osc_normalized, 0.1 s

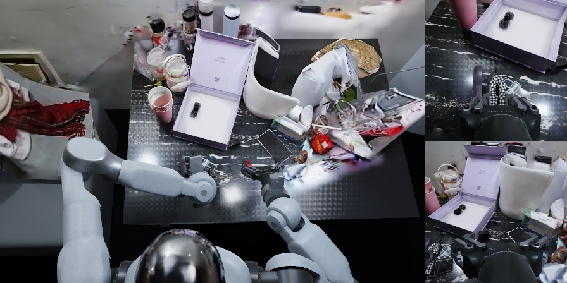R 426 -217 175, 82 12 -56, 14 -99 -2, 102. L 421 4 33, 50 7 -87, 15 -99 1, 32. Camera 3 -36 1371, 37 -2 -93, 0 -100 2

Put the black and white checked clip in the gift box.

[0.000, 0.000, 0.000, 0.000, 0.000, 0.000, -1.00, 0.005, -0.002, 0.068, -0.001, -0.003, -0.004, 1.00]
